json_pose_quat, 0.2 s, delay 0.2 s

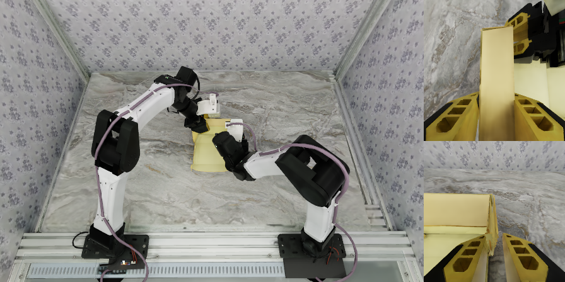R 383 -78 54, 88 -6 -47, -4 -100 5, 19. L 406 20 92, -2 -56 -83, -100 4 0, 36. Camera -112 -3 855, 50 1 -86, 0 -100 -1
{"right": {"position": [0.383, -0.078, 0.054], "rotation": [0.033, 0.857, -0.002, 0.513], "gripper": 0.019}, "left": {"position": [0.406, 0.020, 0.092], "rotation": [0.212, 0.664, -0.688, 0.202], "gripper": 0.036}}

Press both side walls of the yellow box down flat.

{"right": {"position": [0.389, -0.070, 0.062], "rotation": [0.012, 0.856, -0.003, 0.517], "gripper": 0.010}, "left": {"position": [0.406, 0.019, 0.092], "rotation": [0.210, 0.664, -0.688, 0.205], "gripper": 0.032}}
